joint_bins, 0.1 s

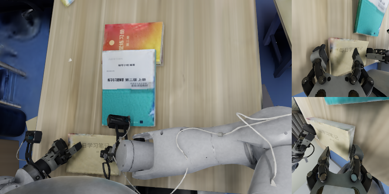R joints -31 -69 -19 -105 54 35 -13, 169 127 39, 2 62 -79, -1 -79 -62, 66. L joints 71 -8 2 -117 -3 5 32, 196 274 46, 62 -38 -68, -1 -88 48, 78. Camera 174 -192 851, 22 24 -94, 3 -97 -24

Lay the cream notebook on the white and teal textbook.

131 129 132 121 133 135 126 130 127 136 128 119 128 129 127 162
